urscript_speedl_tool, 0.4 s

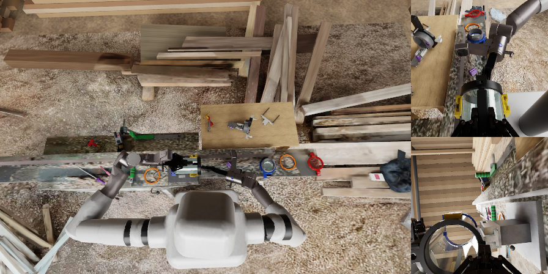R -27 1228 237, -95 9 30, 7 99 -7, 0. L -114 1107 235, 86 51 2, 3 0 -100, 16. Camera 1349, -1 95 32, 100 1 0

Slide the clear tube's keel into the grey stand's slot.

speedl(in_tool([-0.004, -0.001, 0.014, 0.00, 0.00, 0.00]), a=5) # right
rq_move(255) # right
speedl(in_tool([-0.007, -0.001, -0.012, 0.00, 0.00, 0.00]), a=5) # left
rq_move(255) # left
